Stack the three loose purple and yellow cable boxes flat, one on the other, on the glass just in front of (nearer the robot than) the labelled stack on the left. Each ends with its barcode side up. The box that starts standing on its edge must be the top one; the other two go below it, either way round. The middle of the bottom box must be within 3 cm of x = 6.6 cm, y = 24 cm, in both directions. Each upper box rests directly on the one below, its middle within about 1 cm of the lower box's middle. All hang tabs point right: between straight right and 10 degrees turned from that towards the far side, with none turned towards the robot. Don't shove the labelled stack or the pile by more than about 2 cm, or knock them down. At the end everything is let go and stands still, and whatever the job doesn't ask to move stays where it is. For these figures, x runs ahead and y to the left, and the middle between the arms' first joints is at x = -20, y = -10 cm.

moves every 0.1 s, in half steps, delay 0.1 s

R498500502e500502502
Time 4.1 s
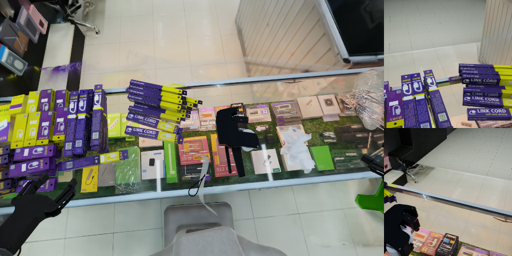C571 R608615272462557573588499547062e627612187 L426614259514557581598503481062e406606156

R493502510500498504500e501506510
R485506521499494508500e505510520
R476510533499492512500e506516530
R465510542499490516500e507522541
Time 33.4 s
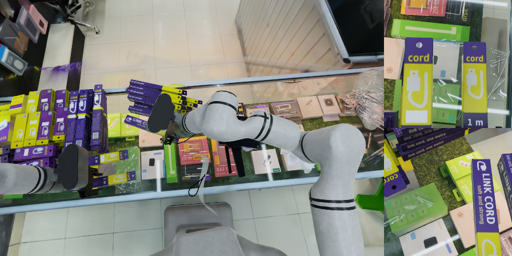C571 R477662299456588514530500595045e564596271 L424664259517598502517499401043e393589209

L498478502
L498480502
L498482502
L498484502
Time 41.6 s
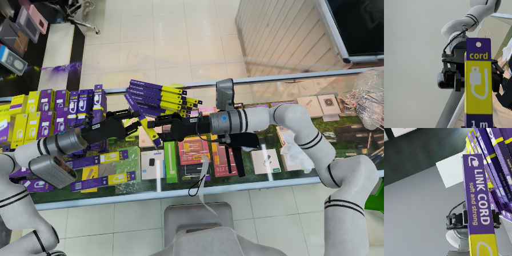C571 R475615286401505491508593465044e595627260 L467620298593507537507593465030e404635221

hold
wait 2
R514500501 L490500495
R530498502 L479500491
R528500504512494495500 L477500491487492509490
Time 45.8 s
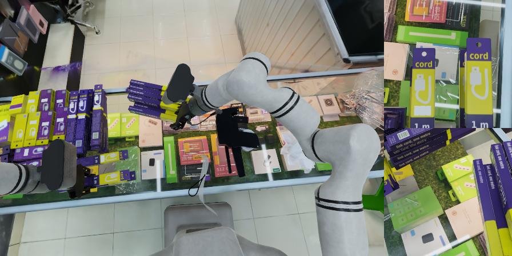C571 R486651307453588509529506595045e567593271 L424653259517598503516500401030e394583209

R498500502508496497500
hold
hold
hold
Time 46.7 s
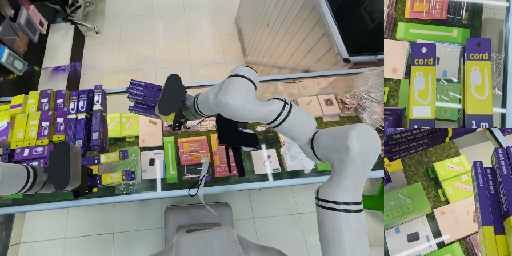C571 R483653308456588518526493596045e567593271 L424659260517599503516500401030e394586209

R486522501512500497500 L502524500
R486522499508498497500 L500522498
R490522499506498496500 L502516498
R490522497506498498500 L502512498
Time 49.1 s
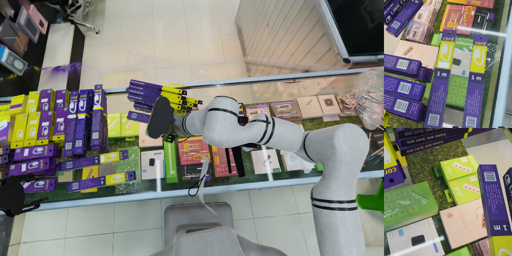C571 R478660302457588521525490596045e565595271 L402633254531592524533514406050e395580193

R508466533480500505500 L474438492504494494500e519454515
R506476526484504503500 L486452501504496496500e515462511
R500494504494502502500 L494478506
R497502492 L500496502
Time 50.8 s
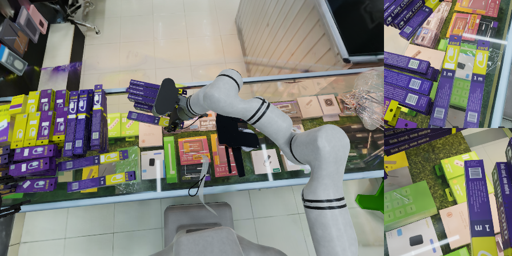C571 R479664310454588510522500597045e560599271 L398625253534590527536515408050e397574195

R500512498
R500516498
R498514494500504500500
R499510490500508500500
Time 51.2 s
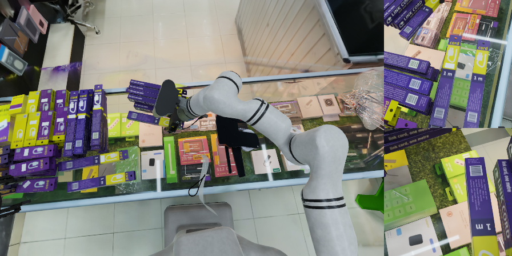C571 R479666310454588511523500597045e561600271 L398625253534590527536515408050e397574195

R501508492502504500466
R502508500502500500466
R502506500500500498478
R502504500498500498487
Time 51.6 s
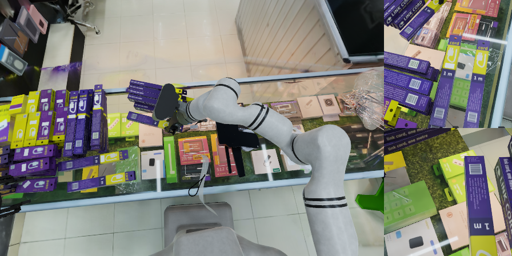C571 R478667309454588512526500597026e562601271 L398625253534590527536515408050e397574195

R502504500498500498487
R502504498500500498487
R500488494
R501472490
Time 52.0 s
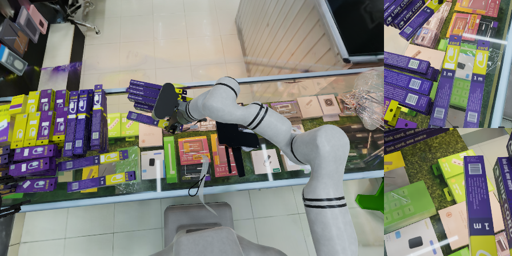C571 R478667309455588512526500597026e562600271 L398625253534590527536515408050e397574195

R499454482500496500490
R500444474
R498438464500490500490
R497436454500486500490
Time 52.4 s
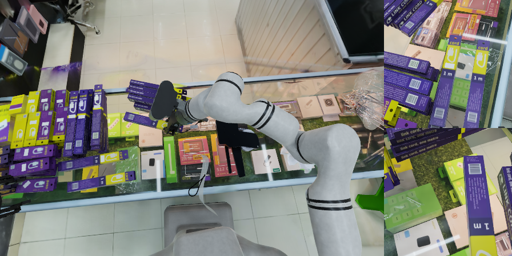C571 R478658304455589511524500597025e562596271 L398625253534590527536515408050e397574195

R490440439500484500490
R484444429502482500490
R478458431502480500490
R474470436500482500490
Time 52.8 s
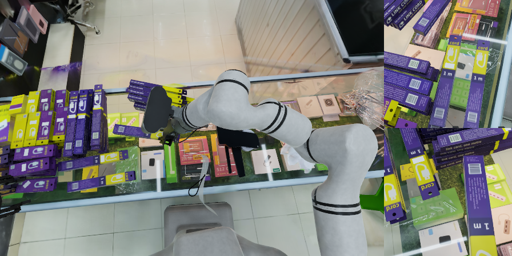C571 R476646292453588506512500599025e562589270 L398625253534590527536515408050e397574195

R474478442500486498490
R466484442500484500490
R458490441500482500490
R457492443500484500490
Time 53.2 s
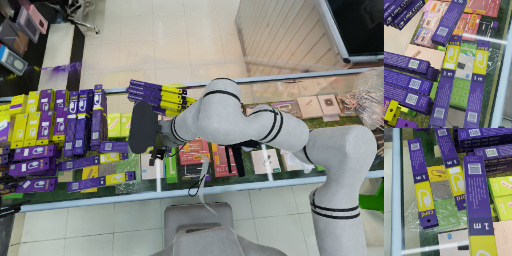C571 R470642281453588501502500600025e558586269 L398625253534590527536515408050e397574195

R449496447500486500490
R443500452500486498490
R445502456500486498490
R444506460500488500490
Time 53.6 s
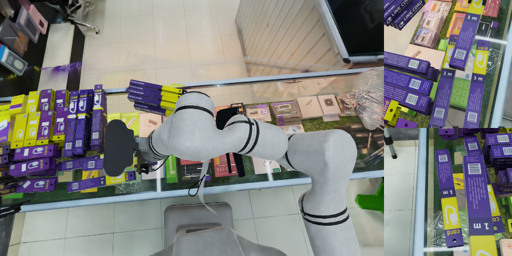C571 R459641271453588496492500600025e548585266 L398625253534590527536515408050e397574195

R438510464500490500490
R446512471500492500490
R451518477500494498490
R457520483
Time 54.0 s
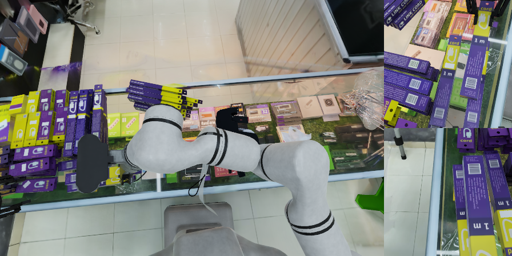C571 R448643265453588493485500599025e537586261 L398625253534590527536515408050e397574195

R461520484
R471516488500496500490
R482520493
R488520495
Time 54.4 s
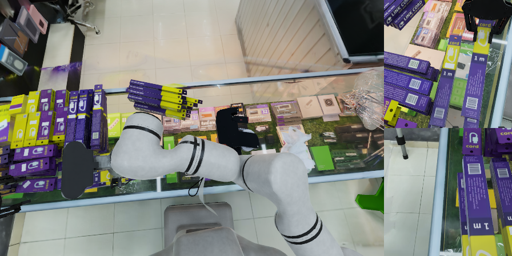C571 R441646263454588493484500599025e530587257 L398625253534590527536515408050e397574195

R492518498
R494516500
R494514500
R494514500
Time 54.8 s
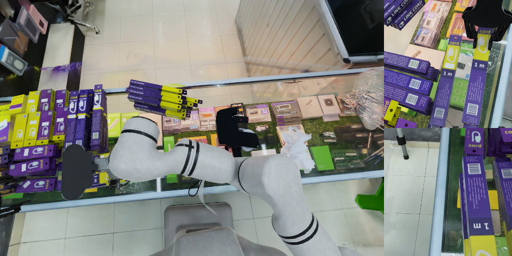C571 R440649262454588492483500599025e529589257 L398625253534590527536515408050e397574195

R494514500
R494514498
R498510500
R500504500
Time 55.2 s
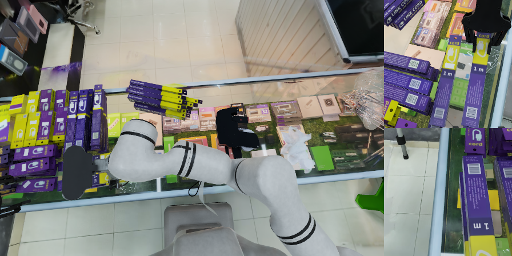C571 R439651262454588492483500599025e528590257 L398625253534590527536515408050e397574195

hold
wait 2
R498520498
R494540498
R498542496
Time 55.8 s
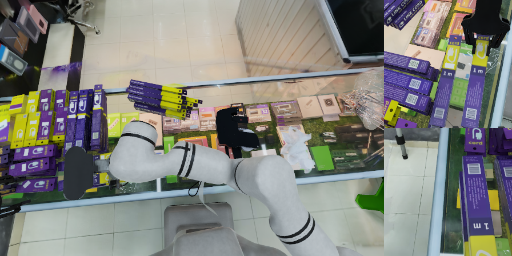C571 R438653262454588493483499599025e528591257 L398625253534590527536515408050e397574195

R500530498
R500518500
R500514500
R500508498500500500521
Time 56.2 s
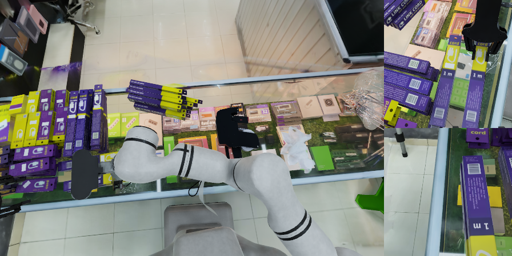C571 R438659262454588493483499599025e528594258 L398625253534590527536515408050e397574195

R500504498500500500521
R500502498500500500516
hold
hold
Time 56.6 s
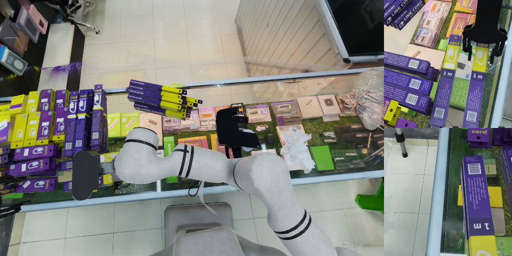C571 R438659262454588493483499599045e528594258 L398625253534590527536515408050e397574195

hold
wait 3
R500486500
R500472500
R508438501
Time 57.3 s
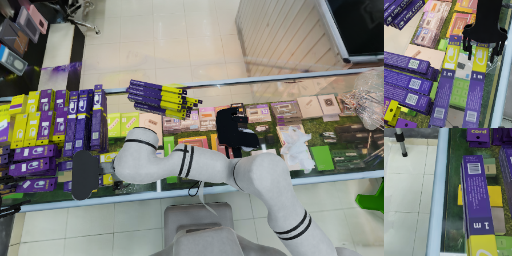C571 R438658262454588493483500599045e529593258 L398625253534590527536515408050e397574195

R516414501
R526414506
R536426504
R542442505
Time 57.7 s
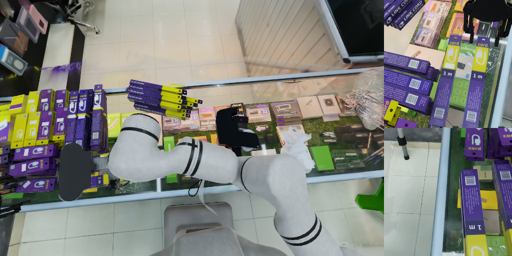C571 R442644262454588493483500599045e530586257 L398625253534590527536515408050e397574195

R542452505
R534470504
R524480504
R514490501
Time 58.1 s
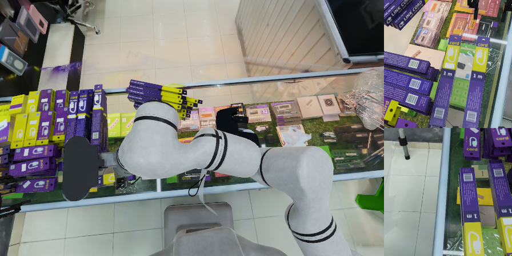C571 R449636263454588493483499599045e536582259 L398625253534590527536515408050e397574195

R506494500
hold
hold
hold
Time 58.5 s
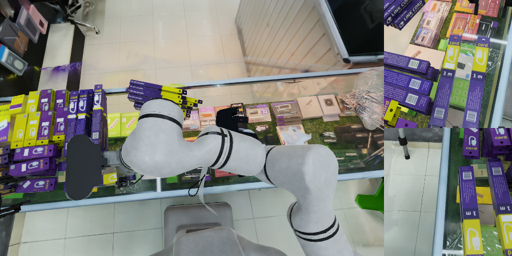C571 R450635263454588493483499599045e538581260 L398625253534590527536515408050e397574195

hold
hold
hold
hold
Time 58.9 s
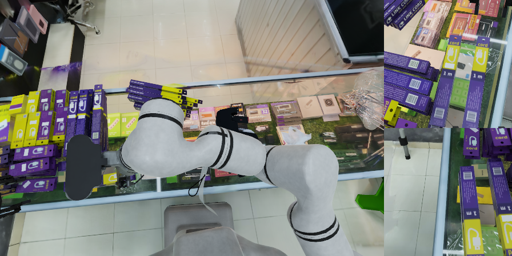C571 R450635263454588493483499599045e538581260 L398625253534590527536515408050e397574195

hold
hold
hold
hold
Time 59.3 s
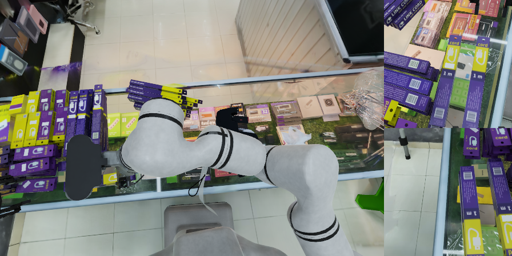C571 R450635263454588493483499599045e538581260 L398625253534590527536515408050e397574195

hold
hold
hold
hold
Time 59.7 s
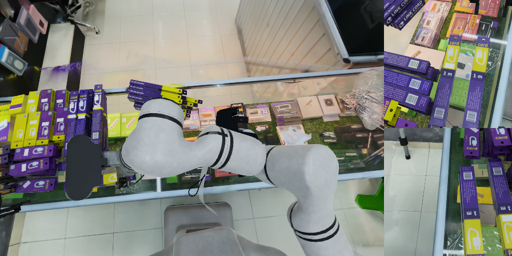C571 R450635263454588493483499599045e538581260 L398625253534590527536515408050e397574195

done
